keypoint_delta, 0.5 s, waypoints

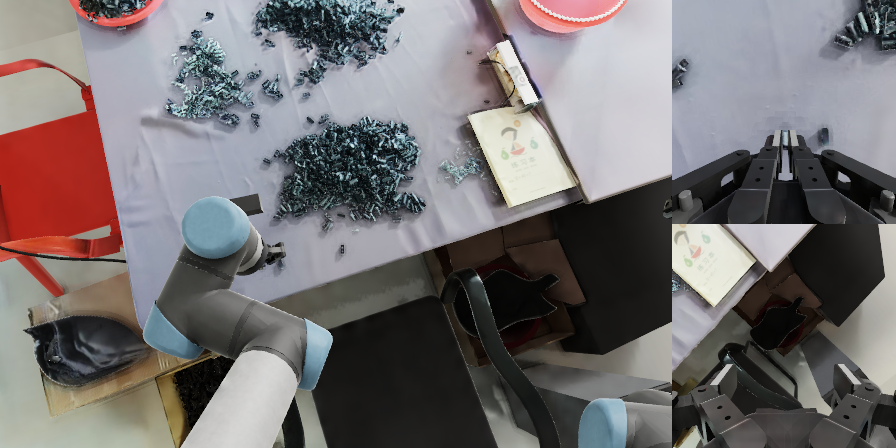R 472 533 132, 2 100 -2, 90 -2 -44, 85. L -148 794 123, 0 100 -1, 98 0 22, 5. Camera 834, 0 97 24, 100 0 0

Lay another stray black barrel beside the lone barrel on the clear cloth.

R500500500 L500515501495499498506499500
